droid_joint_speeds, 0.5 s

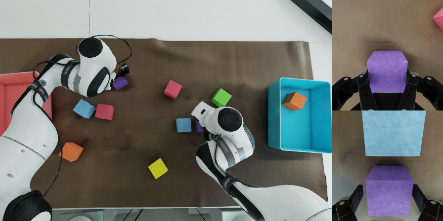R joints 16 12 6 -127 -3 141 -67, 504 -184 41, -1 -1 -100, 100 7 -1, 88. L joints -2 44 -23 -76 18 119 124, 718 218 44, 1 0 -100, -53 85 -1, 61. Camera 461 16 899, 13 -3 -99, 0 -100 3

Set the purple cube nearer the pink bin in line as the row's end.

[-0.01, -0.06, 0.00, 0.00, 0.02, -0.06, -0.02, 0.00, 0.00, -0.02, -0.01, 0.01, -0.01, -0.02, 0.00, 0.75]
